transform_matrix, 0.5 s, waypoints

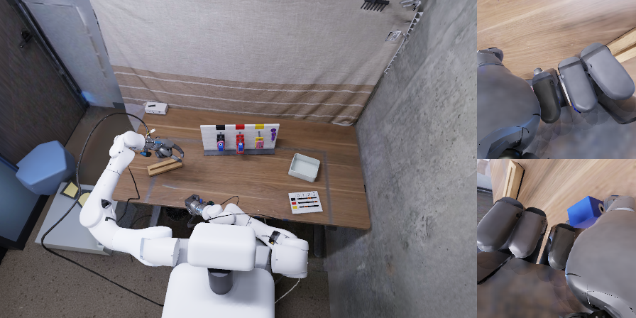R 392 196 23, 70 -8 -71, -12 -99 0, 50, tips -27 -134 239, -24 -190 239, -4 -138 138, 19 -142 130, 32 -145 124. L 511 284 266, -44 -59 -68, 81 8 -58, 52, tips -54 137 231, -52 198 232, -18 138 131, 4 142 127, 23 144 123. Camera -184 -41 1394, 54 2 -84, 7 -100 2
right matrix: 0.702 -0.119 0.702 0.392 -0.083 -0.993 -0.085 0.196 0.707 0.001 -0.707 0.023; gripper: 0.050; thumb: -0.027 -0.134 0.239; index: -0.024 -0.190 0.239; middle: -0.004 -0.138 0.138; ring: 0.019 -0.142 0.130; little: 0.032 -0.145 0.124
left matrix: -0.395 0.808 -0.437 0.511 0.805 0.075 -0.588 0.284 -0.442 -0.584 -0.681 0.266; gripper: 0.052; thumb: -0.054 0.137 0.231; index: -0.052 0.198 0.232; middle: -0.018 0.138 0.131; ring: 0.004 0.142 0.127; little: 0.023 0.144 0.123

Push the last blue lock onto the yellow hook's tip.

right matrix: 0.701 -0.124 0.702 0.394 -0.085 -0.992 -0.090 0.195 0.708 0.003 -0.706 0.023; gripper: 0.000; thumb: -0.023 -0.143 0.236; index: -0.020 -0.180 0.236
left matrix: -0.394 0.808 -0.437 0.511 0.806 0.076 -0.588 0.284 -0.442 -0.584 -0.681 0.266; gripper: 0.054; thumb: -0.054 0.138 0.231; index: -0.051 0.197 0.232; little: 0.023 0.145 0.123
